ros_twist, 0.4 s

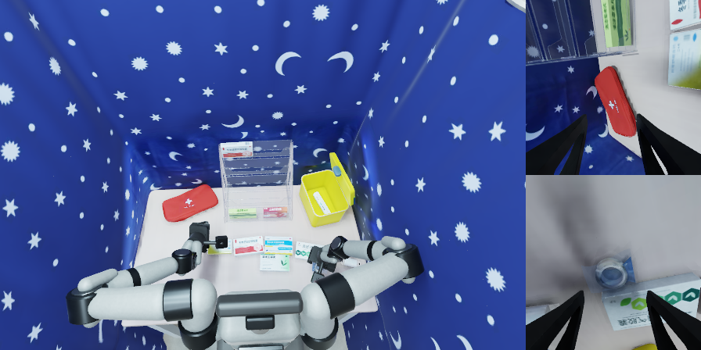R 249 -261 54, 1 1 -100, 42 91 1, 64. L 361 196 212, 72 -16 -68, -67 10 -74, 50. Camera -122 0 1321, 55 -3 -84, -5 -100 0

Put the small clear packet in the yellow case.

right_twist: {linear: {x: 0.003, y: -0.001, z: -0.002}, angular: {x: 0.00, y: 0.00, z: 0.00}}
right_gripper: {position: 0.065}
left_twist: {linear: {x: 0.001, y: 0.000, z: 0.001}, angular: {x: 0.00, y: 0.00, z: 0.00}}
left_gripper: {position: 0.049}
